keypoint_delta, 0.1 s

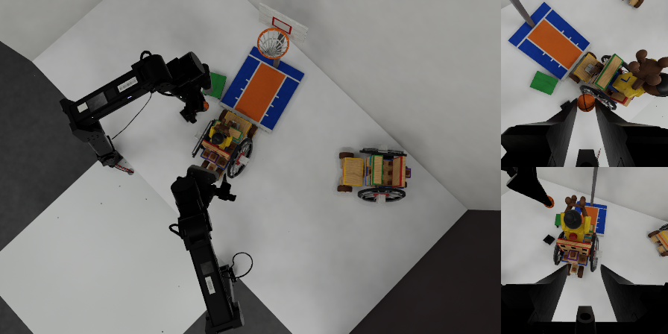R -105 996 87, 23 73 64, 95 -1 -33, 58. L -144 1004 297, 38 92 -12, 14 -19 -97, 29. Camera 1233, 0 99 11, 100 0 0

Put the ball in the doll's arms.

R499502498503502496495502501 L507454480527481499544472443
